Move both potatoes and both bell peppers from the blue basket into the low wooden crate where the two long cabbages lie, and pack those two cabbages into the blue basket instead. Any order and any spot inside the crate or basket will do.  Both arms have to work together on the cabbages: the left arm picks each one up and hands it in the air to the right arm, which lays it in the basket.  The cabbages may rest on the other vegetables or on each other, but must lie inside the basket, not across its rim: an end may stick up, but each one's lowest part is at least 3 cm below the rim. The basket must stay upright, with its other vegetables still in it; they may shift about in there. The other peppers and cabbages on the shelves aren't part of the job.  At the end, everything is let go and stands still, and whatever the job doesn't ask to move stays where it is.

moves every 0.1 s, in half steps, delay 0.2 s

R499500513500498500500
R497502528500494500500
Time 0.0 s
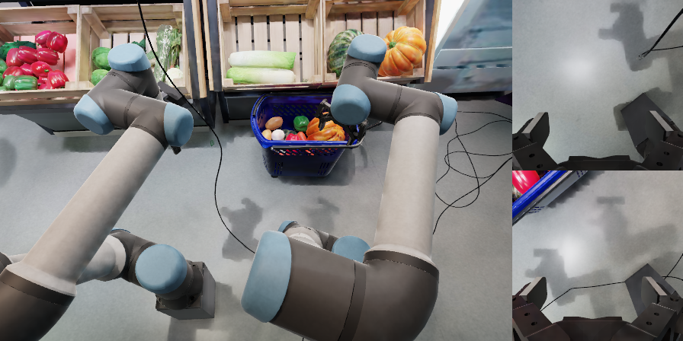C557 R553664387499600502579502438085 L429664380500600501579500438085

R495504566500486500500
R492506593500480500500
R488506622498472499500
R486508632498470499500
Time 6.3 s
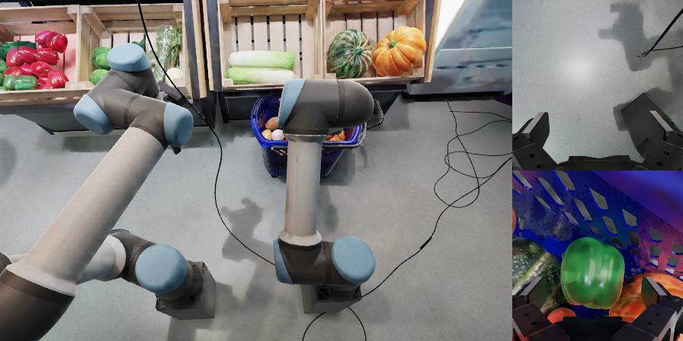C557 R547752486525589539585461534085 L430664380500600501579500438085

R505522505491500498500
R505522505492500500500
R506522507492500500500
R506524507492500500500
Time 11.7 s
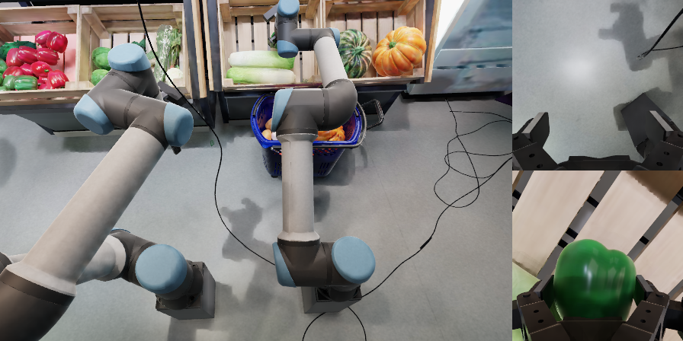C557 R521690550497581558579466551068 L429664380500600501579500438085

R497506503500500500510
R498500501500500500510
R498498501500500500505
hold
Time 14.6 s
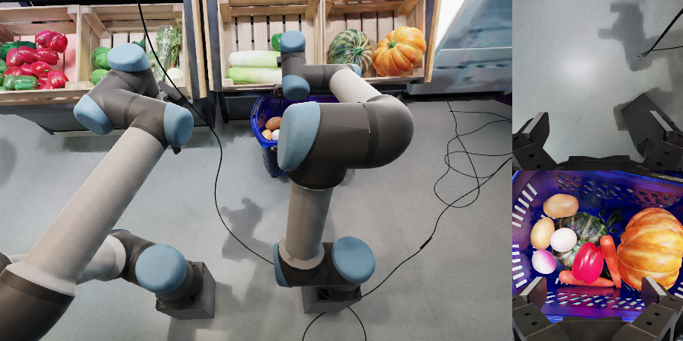C557 R531698456513598516599486505085 L429664380500600501579500438085

R509644495490512503500
R508646500494508502500
R508644500496508501500
R511630501
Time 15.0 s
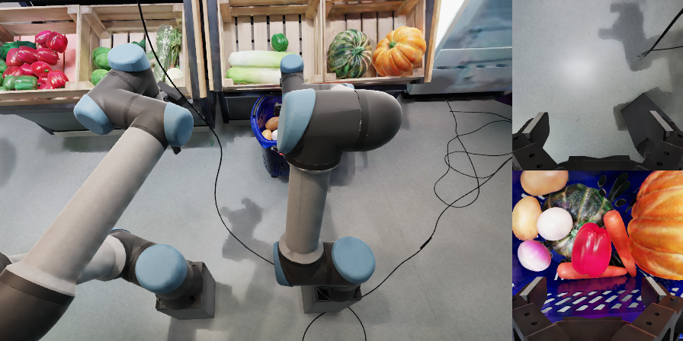C557 R533724454512599508599488497085 L429664380500600501579500438085

R511616503
R509582502
R506558500
R504526499
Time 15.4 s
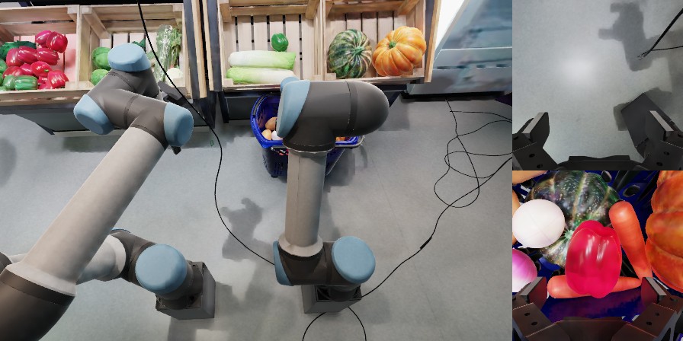C557 R535746455512599507599488495085 L429664380500600501579500438085

R503512497
hold
hold
hold
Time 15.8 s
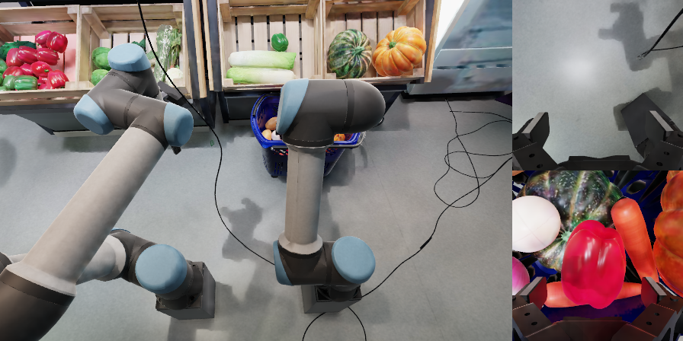C557 R535748455512599507599488495085 L429664380500600501579500438085

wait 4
R501506504
R500514506
R500520506
R500520506
R500520506
R500522506
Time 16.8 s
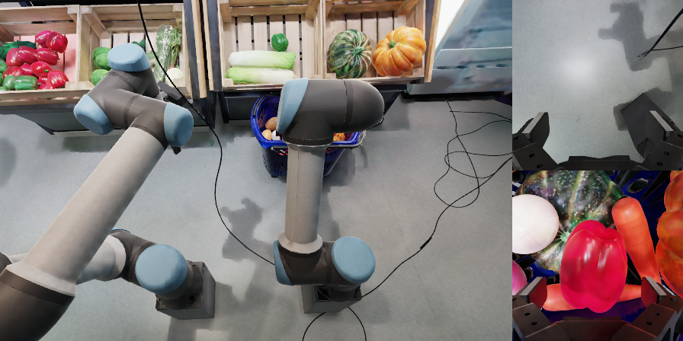C557 R535751455512599507599488495085 L429664380500600501579500438085

R501522504
R503522503
R503522503
R503524503
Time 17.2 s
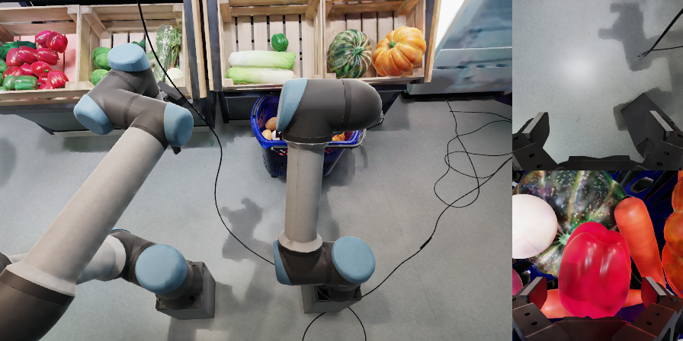C557 R535755456512599507599488495085 L429664380500600501579500438085

R503524503
R503524503
R501522504
R501522504
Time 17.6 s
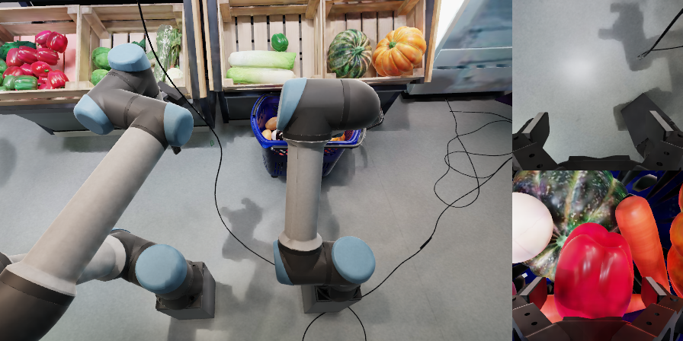C557 R536759456512599507599488495085 L429664380500600501579500438085

R503522503
R503524503
R501516504498500501460
R501508502498500501460
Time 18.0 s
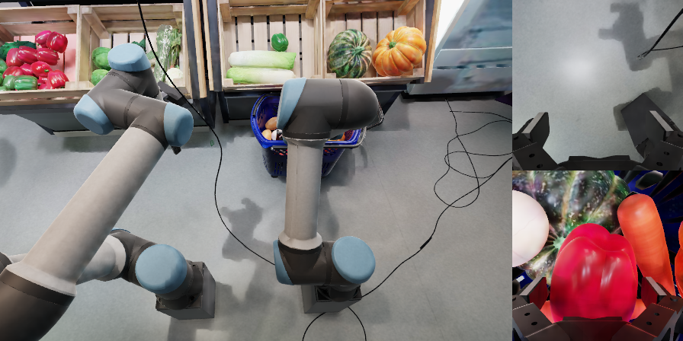C557 R536762457512599507599488495084 L429664380500600501579500438085

R501502502498500501460
R500502500500500500460
R500502500500500500460
R500502500499500498460
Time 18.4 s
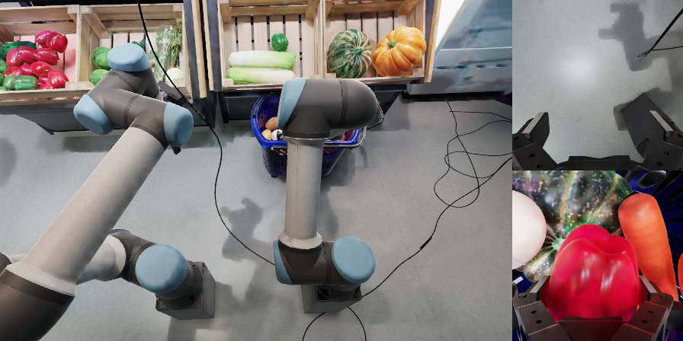C557 R537763457512599507599488495073 L429664380500600501579500438085

hold
hold
hold
hold
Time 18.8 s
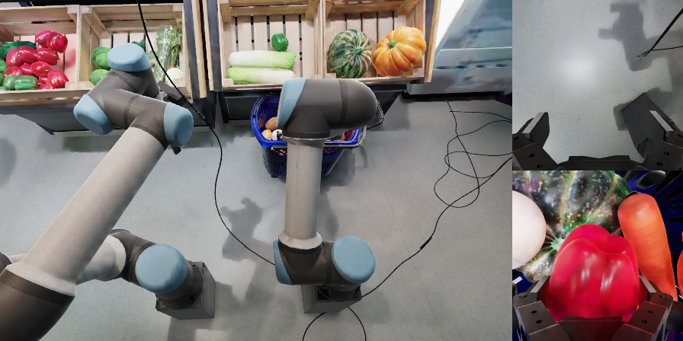C557 R537763457513599507599488495072 L429664380500600501579500438085

R498490501
R496476499
R493446498
R491424496
R491408496502502501490
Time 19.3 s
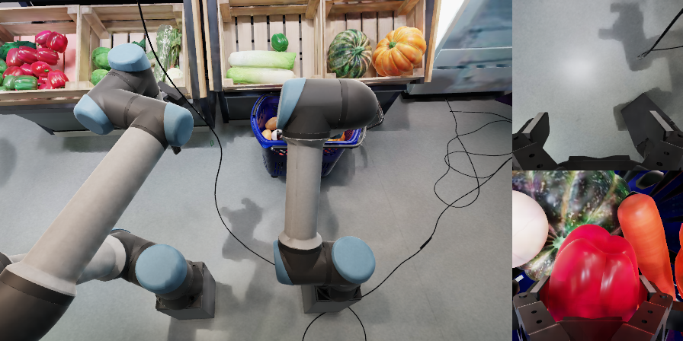C557 R536757456513599506599488495072 L429664380500600501579500438085

R490408494
R491394496503502503490
R491382496503502503490
R491364498506504507490
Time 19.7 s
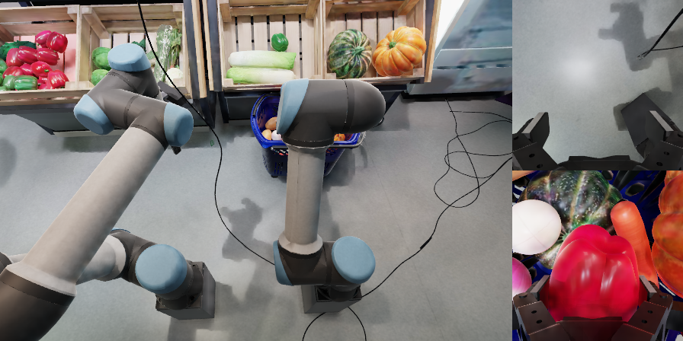C557 R534740455511599507599489494072 L429664380500600501579500438085

R492360500508506506490
R485358504511508509490
R478360510514510513490
R463370516517514518490
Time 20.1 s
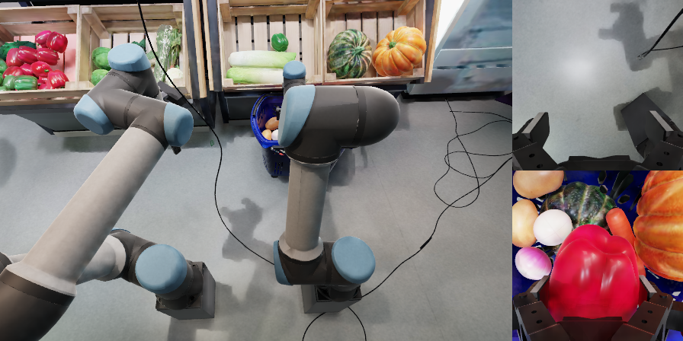C557 R533718455508599510599493491072 L429664380500600501579500438085

R452378523520516521490
R441396533523520525490
R434404539526522528490
R430416554526522528490
